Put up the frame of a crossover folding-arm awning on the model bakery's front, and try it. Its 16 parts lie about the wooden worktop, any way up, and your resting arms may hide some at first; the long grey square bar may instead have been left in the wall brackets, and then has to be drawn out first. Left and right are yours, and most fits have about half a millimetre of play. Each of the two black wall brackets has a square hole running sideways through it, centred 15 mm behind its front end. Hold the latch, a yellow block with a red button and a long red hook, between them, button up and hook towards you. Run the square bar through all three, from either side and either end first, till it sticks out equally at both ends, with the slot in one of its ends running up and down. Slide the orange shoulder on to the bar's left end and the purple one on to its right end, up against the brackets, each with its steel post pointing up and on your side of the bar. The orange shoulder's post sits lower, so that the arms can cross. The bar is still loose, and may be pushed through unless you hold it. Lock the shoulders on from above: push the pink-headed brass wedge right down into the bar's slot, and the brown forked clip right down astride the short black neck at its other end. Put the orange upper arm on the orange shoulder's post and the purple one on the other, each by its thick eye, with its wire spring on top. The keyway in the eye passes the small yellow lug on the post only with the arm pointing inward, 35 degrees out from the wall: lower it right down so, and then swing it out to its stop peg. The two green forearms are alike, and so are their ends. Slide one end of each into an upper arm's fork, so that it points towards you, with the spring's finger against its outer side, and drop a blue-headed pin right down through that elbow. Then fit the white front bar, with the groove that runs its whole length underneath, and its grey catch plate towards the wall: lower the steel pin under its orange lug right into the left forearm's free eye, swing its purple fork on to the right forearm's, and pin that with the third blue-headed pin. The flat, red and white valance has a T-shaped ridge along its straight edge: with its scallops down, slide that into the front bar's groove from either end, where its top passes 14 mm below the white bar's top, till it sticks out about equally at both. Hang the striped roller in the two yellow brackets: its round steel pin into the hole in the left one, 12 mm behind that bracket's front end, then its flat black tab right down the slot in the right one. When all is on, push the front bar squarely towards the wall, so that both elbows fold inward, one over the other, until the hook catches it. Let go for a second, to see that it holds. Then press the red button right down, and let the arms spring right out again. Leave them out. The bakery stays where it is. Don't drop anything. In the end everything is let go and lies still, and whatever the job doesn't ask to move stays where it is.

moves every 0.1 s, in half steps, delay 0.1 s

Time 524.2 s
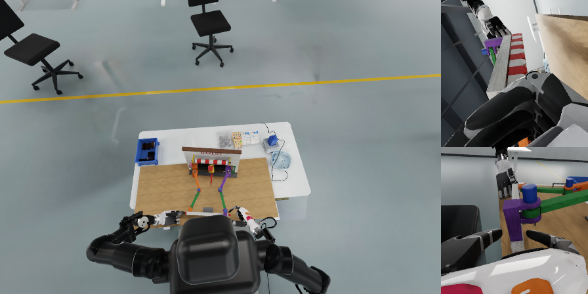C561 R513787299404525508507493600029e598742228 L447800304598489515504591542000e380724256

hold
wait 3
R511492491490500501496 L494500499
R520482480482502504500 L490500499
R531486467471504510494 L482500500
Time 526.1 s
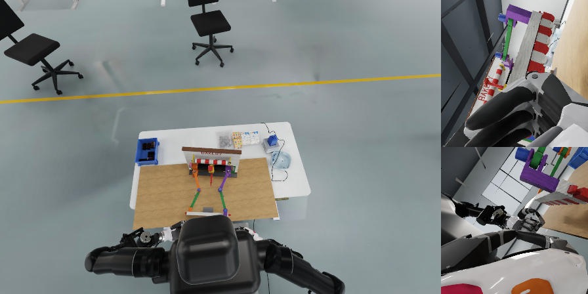C561 R517788279405484525501583556000e604729224 L455798293576474560527596508000e380727246

R424520540472512542500 L542490500482482480500
R431516550481510532500 L529492517487488487500
R439514553486508525500 L520492526493494493500
R460508549493504515500 L510492521
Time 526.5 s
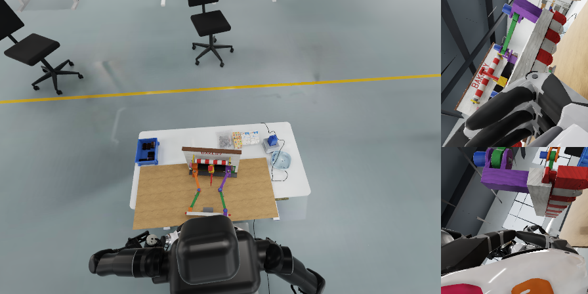C561 R503792286414467539482591538000e594746226 L463797292564476573538593498000e382731244

R478504542497500510500 L507492509
R492502525 L504494504
R497500510 L502496504
L502496504
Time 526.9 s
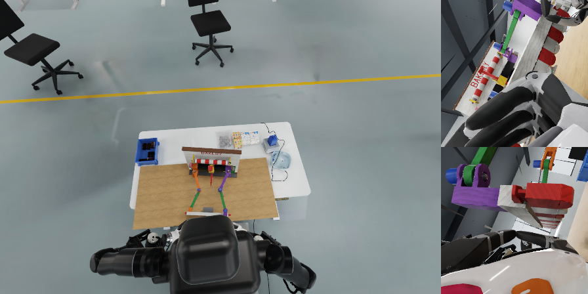C561 R498793294418461541475590535000e589753231 L464796295563476574538592497000e383732245

L502496504
L500496504
hold
hold
hold
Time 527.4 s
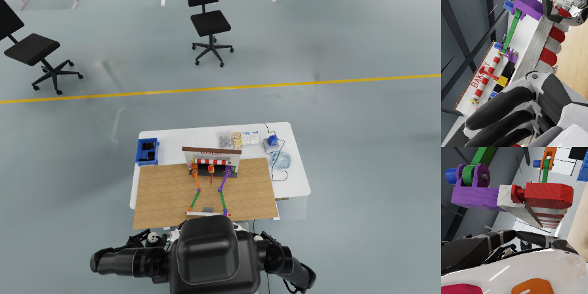C561 R498793294418461541475590535000e589753231 L464796295563475574539592497000e383732246

hold
R499500506 L501500506
R501498512 L501500510
R501498514 L503500512
R501500514 L501502512500498500500
R501500514 L501502514
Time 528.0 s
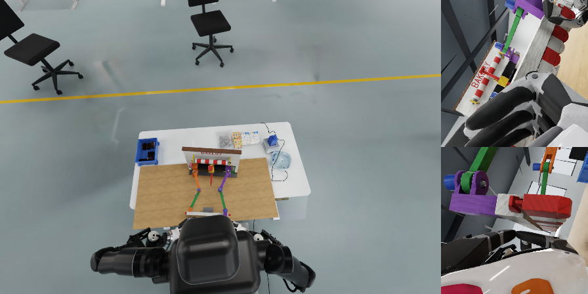C561 R498793296418461541475590535000e588753233 L465795297563475574539592498000e383732246

R501500514 L501502514
R500500520494508501500 L502500520504498500500
R502500526488512503500 L502498526506496501500
R504496528486514505500 L501496530508494503500
